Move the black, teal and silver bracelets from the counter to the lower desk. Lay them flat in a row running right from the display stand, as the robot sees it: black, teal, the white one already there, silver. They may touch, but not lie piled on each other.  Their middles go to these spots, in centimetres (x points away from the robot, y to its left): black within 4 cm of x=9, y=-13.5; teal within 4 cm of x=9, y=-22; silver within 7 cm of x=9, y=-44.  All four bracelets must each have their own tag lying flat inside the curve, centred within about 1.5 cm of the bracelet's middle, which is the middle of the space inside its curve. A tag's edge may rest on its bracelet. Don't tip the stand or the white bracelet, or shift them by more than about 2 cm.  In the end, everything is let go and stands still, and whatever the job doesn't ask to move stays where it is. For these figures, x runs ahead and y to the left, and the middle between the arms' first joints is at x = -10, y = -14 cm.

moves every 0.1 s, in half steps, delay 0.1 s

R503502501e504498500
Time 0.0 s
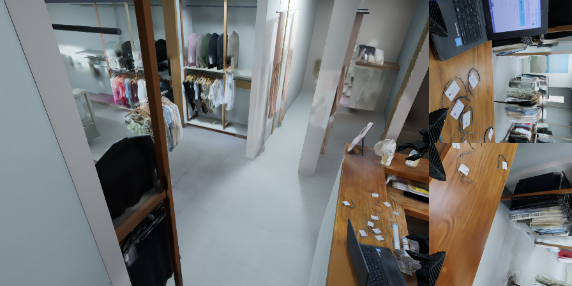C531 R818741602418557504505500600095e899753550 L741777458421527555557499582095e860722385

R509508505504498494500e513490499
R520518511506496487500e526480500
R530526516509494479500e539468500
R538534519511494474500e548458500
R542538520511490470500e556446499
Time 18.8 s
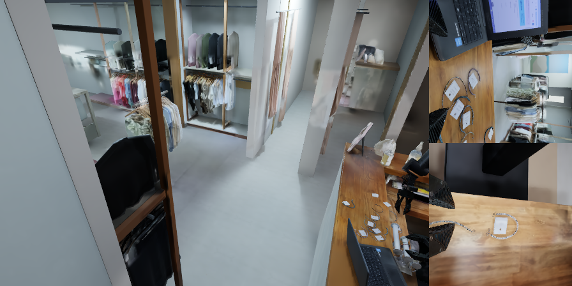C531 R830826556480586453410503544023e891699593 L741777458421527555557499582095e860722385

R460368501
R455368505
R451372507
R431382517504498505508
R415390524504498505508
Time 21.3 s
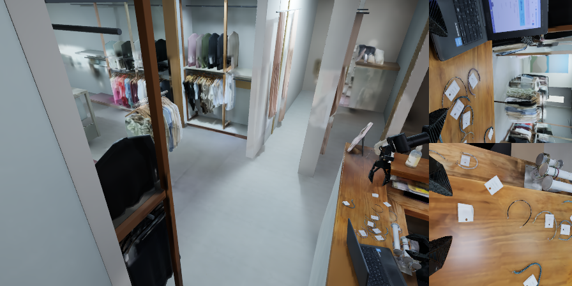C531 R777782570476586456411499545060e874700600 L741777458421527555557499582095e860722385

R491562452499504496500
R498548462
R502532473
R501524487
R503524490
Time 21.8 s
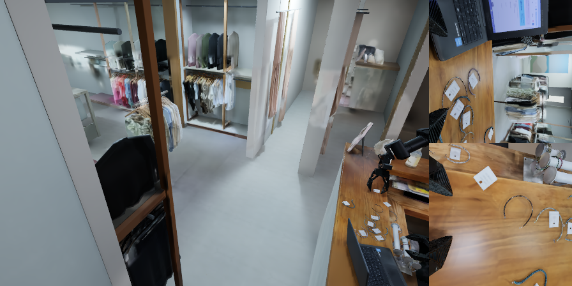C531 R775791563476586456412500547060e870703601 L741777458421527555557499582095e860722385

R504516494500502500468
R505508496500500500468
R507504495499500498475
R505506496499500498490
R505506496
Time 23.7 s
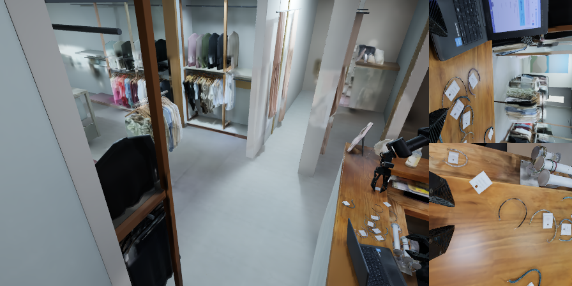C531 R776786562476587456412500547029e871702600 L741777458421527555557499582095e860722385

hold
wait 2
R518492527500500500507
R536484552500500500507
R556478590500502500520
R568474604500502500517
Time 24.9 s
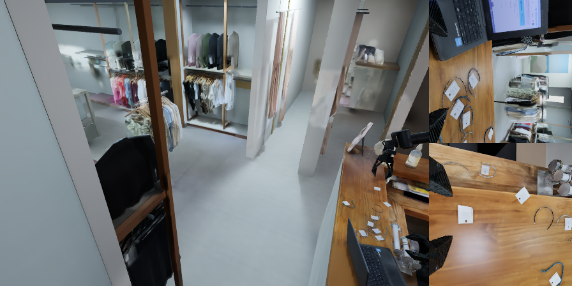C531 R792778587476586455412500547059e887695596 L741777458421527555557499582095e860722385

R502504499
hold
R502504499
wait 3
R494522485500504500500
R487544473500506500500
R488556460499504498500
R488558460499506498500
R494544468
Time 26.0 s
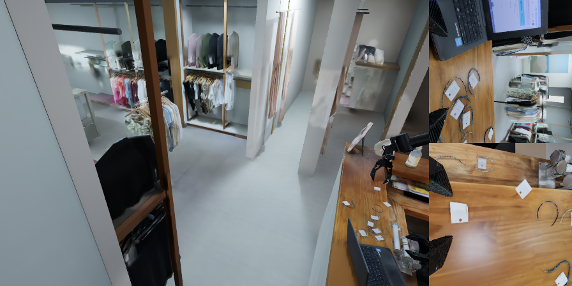C531 R789788582473587458414498552059e885697597 L741777458421527555557499582095e860722385

R499530477
R498520490
R500520494
R501512497499500498468
R501506497499500498468
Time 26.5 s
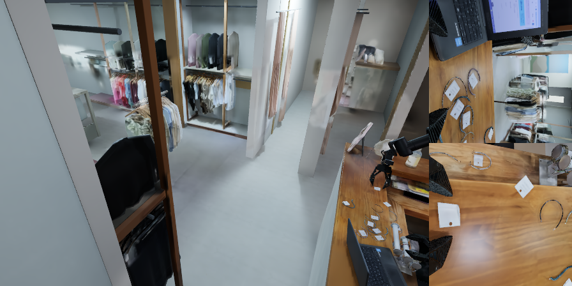C531 R789793579474586457414500551053e883698597 L741777458421527555557499582095e860722385

R500502500500500500475
R501500502500500500490
R501500502500500500494
R501498502500502500494
R501498502500502500494
R501484502500500500504
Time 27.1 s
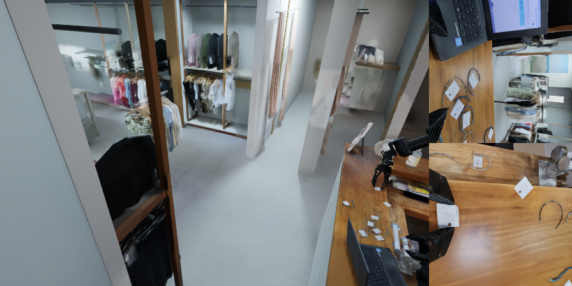C531 R789793579474586457414500552034e883698597 L741777458421527555557499582095e860722385

R501468502
R496456501
R496454501
R496472501
R497488503
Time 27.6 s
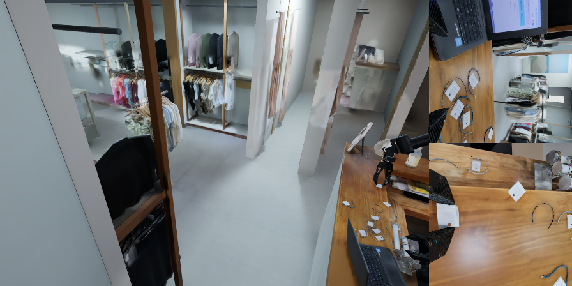C531 R789785579474586457414500551034e886696596 L741777458421527555557499582095e860722385

R498496501
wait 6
R532498487
R560496473500498500500
R595508462499496498500
R615518454499496498500
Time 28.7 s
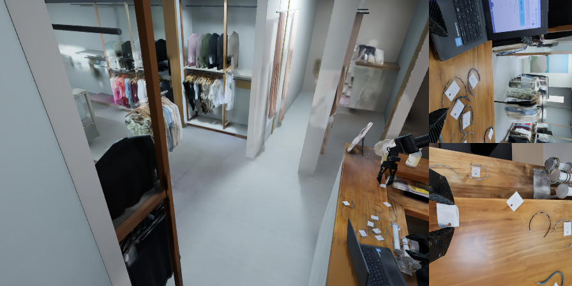C531 R798784574474586456413499549034e892693593 L741777458421527555557499582095e860722385

R616550455499498498500
R607576461499498498500
R582604469
R558622479498500494500
R535632486498500494500
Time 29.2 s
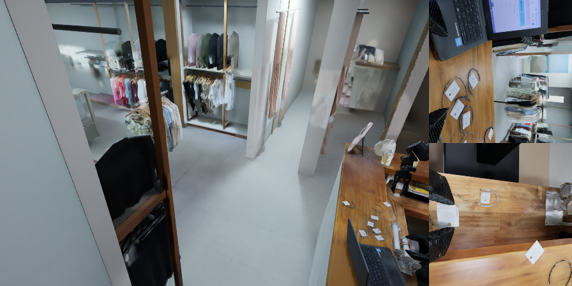C531 R819803567474586457412497548034e899691588 L741777458421527555557499582095e860722385

R525634488
R520632490
R522628489
R518602491
R518576491
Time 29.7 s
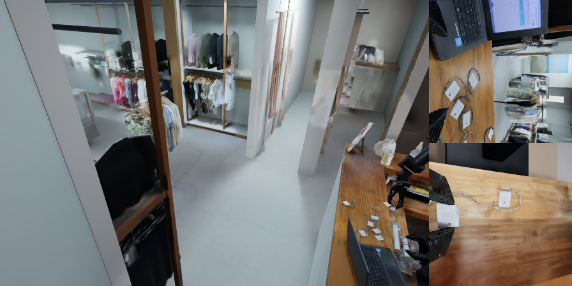C531 R822833566475586456412499548034e886703595 L741777458421527555557499582095e860722385

R510550492
R508536493
R506520493
R507512495
R506508498499500498514
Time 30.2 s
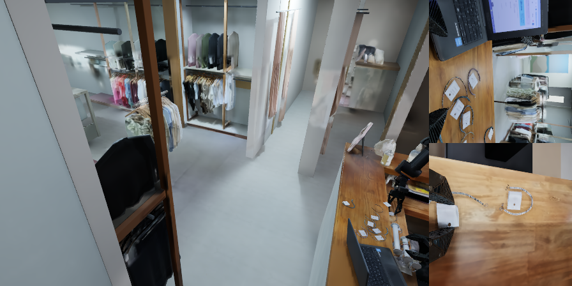C531 R823841565476586456412499547034e881709597 L741777458421527555557499582095e860722385

R506506498499500498508
R506504498500500500505
R506502498
R507502497
R507502497
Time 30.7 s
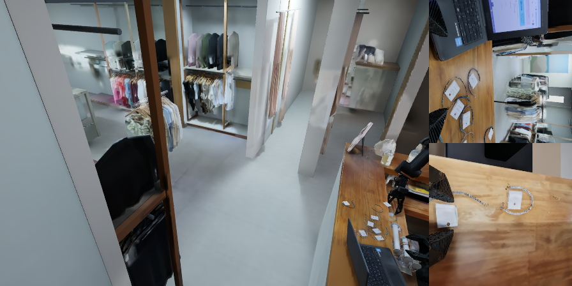C531 R822841565475586456412499548042e880710597 L741777458421527555557499582095e860722385

R506502498
hold
hold
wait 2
R499476496
R496450495
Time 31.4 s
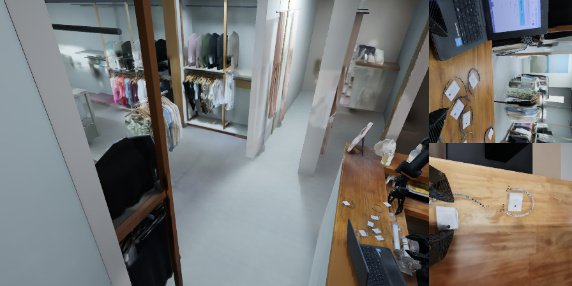C531 R824840564477586455412501547042e882708596 L741777458421527555557499582095e860722385

R480424482
R466410470
R460398456
R460394454
R459392452499502503500
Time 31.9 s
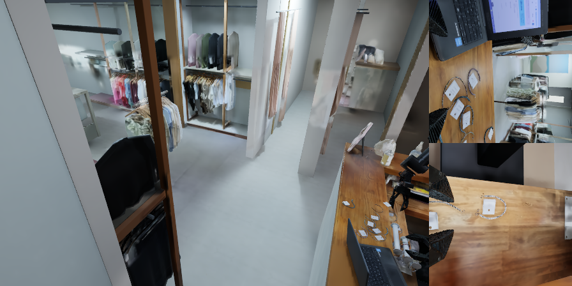C531 R819819555477587455412501548042e891698594 L741777458421527555557499582095e860722385

R459390452
R456390451
R456392451501500504500
R443398454
R430404459502500506500
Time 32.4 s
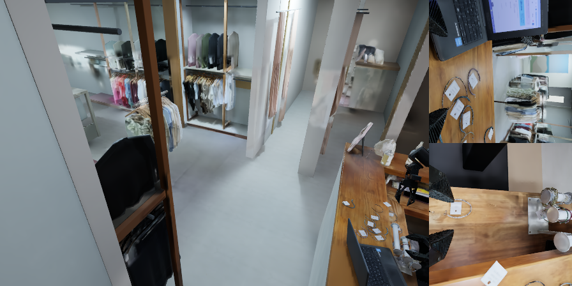C531 R810793542477586455414503550042e892694593 L741777458421527555557499582095e860722385

R406418465502500506500
R391430471502500506500
R376448481503498507500
R371464490503498507500
R385476493501498504495
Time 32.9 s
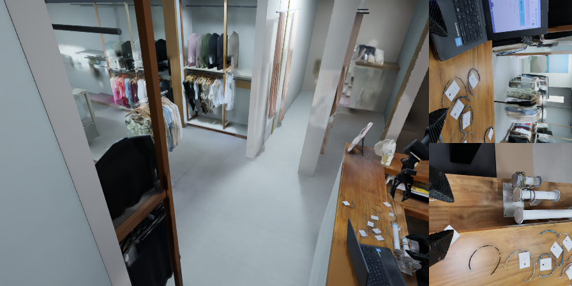C531 R785779536475587457415501552042e872699600 L741777458421527555557499582095e860722385

R400482493501498502495
R442488495
R479492496
R496496501
R496498501
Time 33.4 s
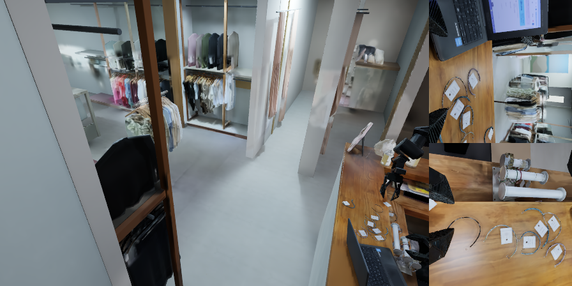C531 R773777535475587457414501551038e856702602 L741777458421527555557499582095e860722385

hold
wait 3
R493522488
R484544476500498500500
R489560463499494498500
R489564461497494499500
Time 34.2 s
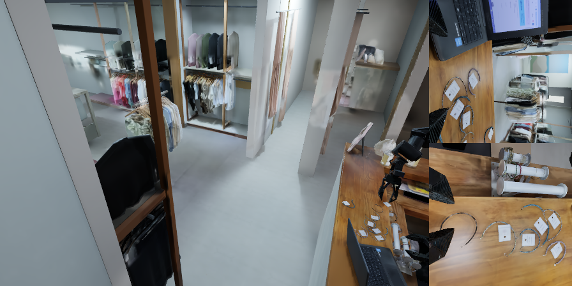C531 R769783532473586457414498551038e852705602 L741777458421527555557499582095e860722385

R497550471
R504536483
R503526490
R501524493
R504516494501500497463
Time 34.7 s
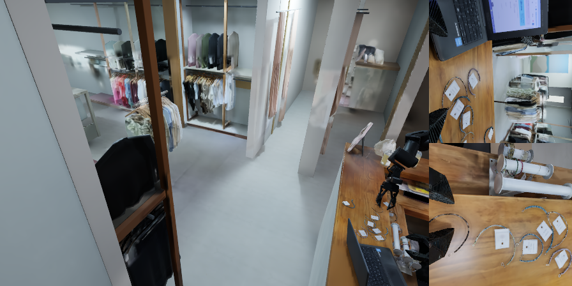C531 R768791528474586456413499549038e847709600 L741777458421527555557499582095e860722385

R505508496501500497463
R505502496499498498473
R504504500499500498491
R503504501
R503504501
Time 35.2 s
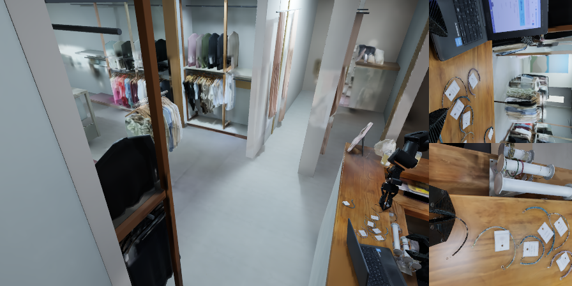C531 R768792528475586456413500549002e846710600 L741777458421527555557499582095e860722385

R503504501
R503488501
R503474501
R499460498
R496452500
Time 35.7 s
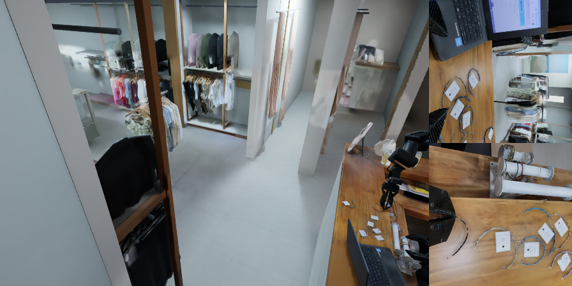C531 R769789528476587456413501550002e846709600 L741777458421527555557499582095e860722385

R496466500
R494484500
R497494499
R499494498
R499494496
R497496497
R497496499
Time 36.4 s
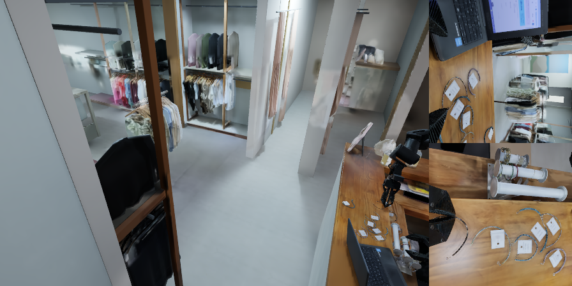C531 R768785528476587456413501549002e847707601 L741777458421527555557499582095e860722385

hold
R527498487501496502500
R554498474500494500500
R585502459499490498500
R603506452500488500500
R606528442499490498500
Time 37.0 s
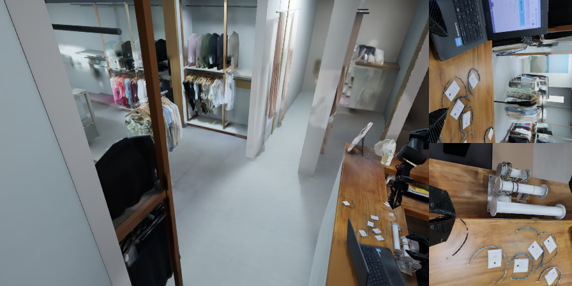C531 R782784521477586455410498543002e851708601 L741777458421527555557499582095e860722385

R600550438499490496500
R578578436498490494500
R559598437498494494500
R534612441498496494500
R520618447498498494500
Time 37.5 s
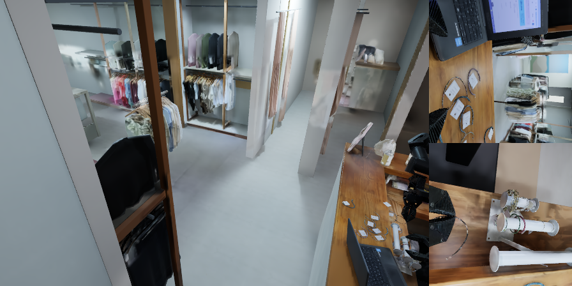C531 R796803507479586454408498538002e852718598 L741777458421527555557499582095e860722385

R509622453
R507622454498498494500
R506616457
R505608459
R506582467
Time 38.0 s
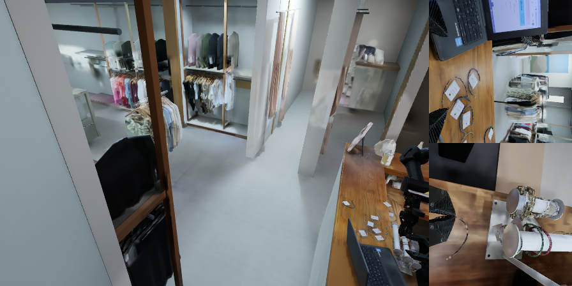C531 R794831498480586454407498538002e844733591 L741777458421527555557499582095e860722385

R508558477
R506538487
R506530493
R505518496
R505512496
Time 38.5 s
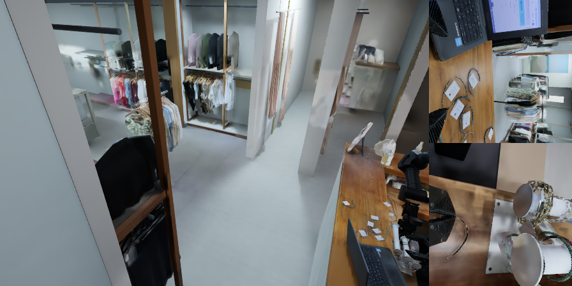C531 R794841495480586454407499538002e841740586 L741777458421527555557499582095e860722385

R506508498499500498524
R507506497499500498524
R506504498500500500519
R506504500500500500508
R506502500
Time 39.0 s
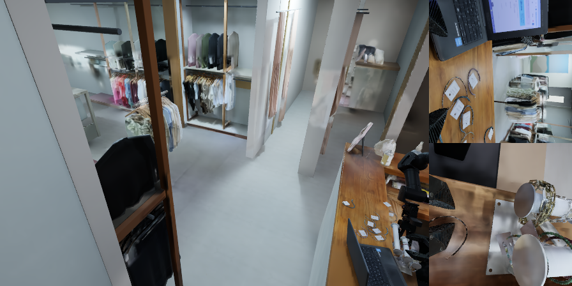C531 R794841494480586453407499538023e841740586 L741777458421527555557499582095e860722385

R506502500
R504502500
hold
hold
hold
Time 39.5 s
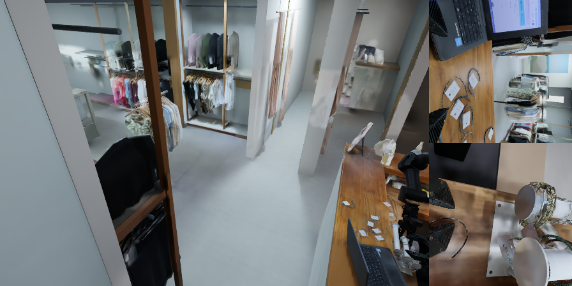C531 R795841494481586453407500538024e842738587 L741777458421527555557499582095e860722385

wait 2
R501472502
R500446506500498500500
R497414529501494502500
R497398551501490502500
R496388564501488504500
R496384571501488504500
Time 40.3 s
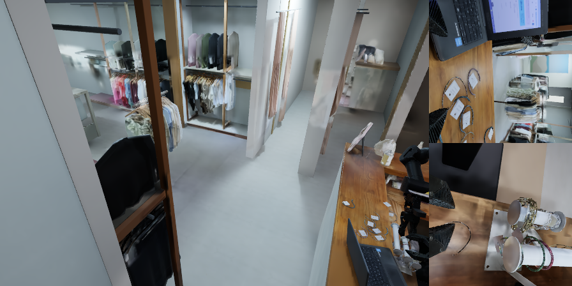C531 R799821501486586451405502531024e847727594 L741777458421527555557499582095e860722385

R495382573501486504500
R493384574502486506500
R485388580502484506500
R477392587502482506500
R459406601503478507511
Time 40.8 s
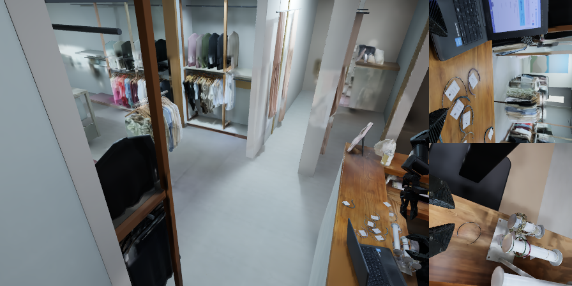C531 R800793518495586448401503514024e860707601 L741777458421527555557499582095e860722385

R448420607503472507511
R435442617504470505519
R427454618503466503515
R427470603503468503518
R429482587501472504513
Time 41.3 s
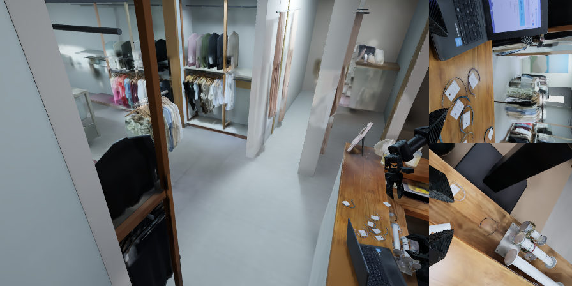C531 R788779544510586450402501483046e862700602 L741777458421527555557499582095e860722385

R458492545501486502508
R478498515
R494498500
R494496502
R494496502
R496496501
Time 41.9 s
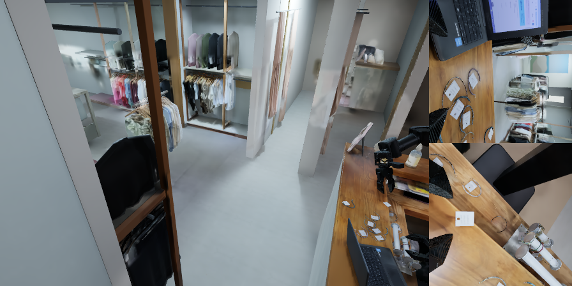C531 R783778550513586451403501477053e856701602 L741777458421527555557499582095e860722385

R496498500
hold
hold
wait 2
R503522486
R506544472500498500500
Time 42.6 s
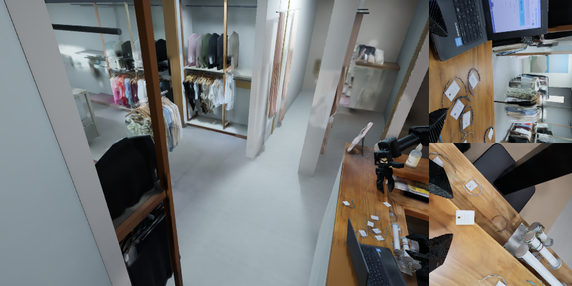C531 R781779550511587451403499477053e855702602 L741777458421527555557499582095e860722385

R513558458
R514560455499496498500
R514546466
R513530478
R508522488
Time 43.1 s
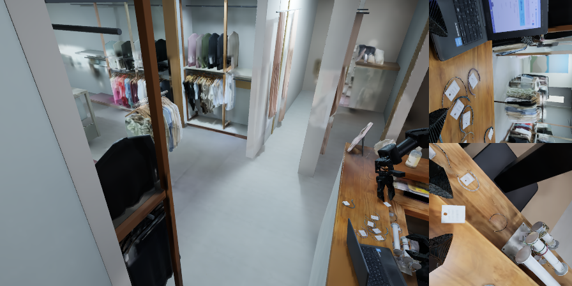C531 R782790543512587452403499475053e852705602 L741777458421527555557499582095e860722385

R507522491
R507516495499498498468
R507508497499498498468
R506504498499500498475
R506504498499500498490
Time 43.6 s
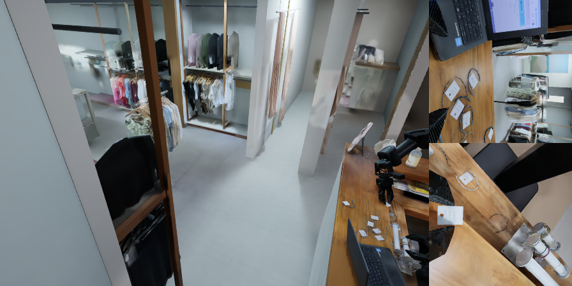C531 R783792542512587451403499474028e851706601 L741777458421527555557499582095e860722385

R506504498499500498494
R506504498499500498494
R504504499499500498494
R504488499499500498504
R504472499
R499460498
R494452502
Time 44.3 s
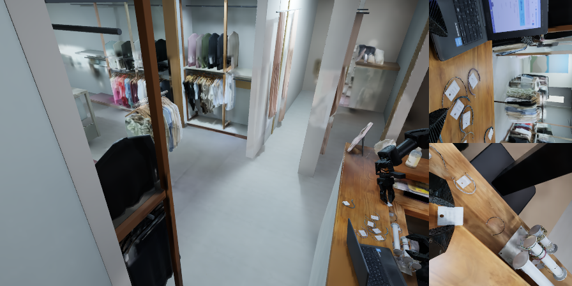C531 R784789541514586451403501474028e851705602 L741777458421527555557499582095e860722385

R494470502
R494486502
R498494501
R498496501
R498496501
R498496501
R498496501
hold
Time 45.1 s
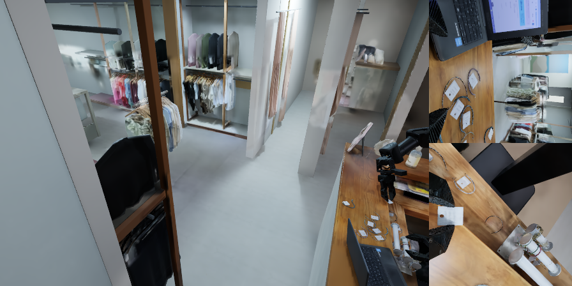C531 R784785541513586451403501474028e853703602 L741777458421527555557499582095e860722385

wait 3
R506498483500512500500
R512498465500524500500
R521500446500534500500
R526504436500540500500
R532516425500542500500
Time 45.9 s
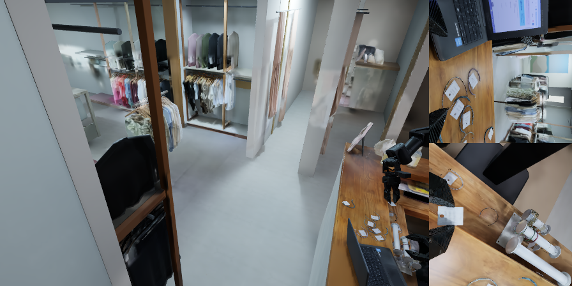C531 R786785532500587450400500500028e856704602 L741777458421527555557499582095e860722385

R531526423500542500500
R530552414497538499500
R524576410497534499500
R521600418498520494500
R513614430496508495500
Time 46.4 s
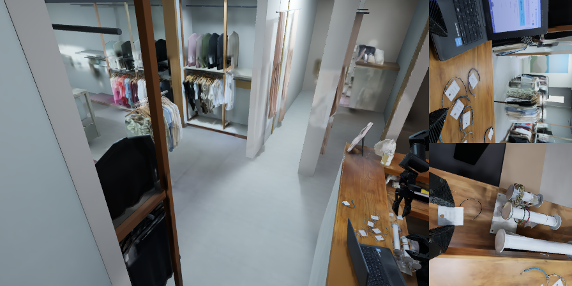C531 R789800513481586453406498534028e852713599 L741777458421527555557499582095e860722385

R506626446
R508628449
R505624453
R504620455
R505594465
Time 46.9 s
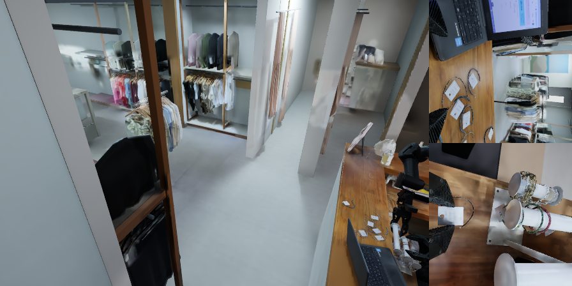C531 R787830503481586452406499535028e842730592 L741777458421527555557499582095e860722385

R507570474
R504546483
R507532491
R505520496
R505514496
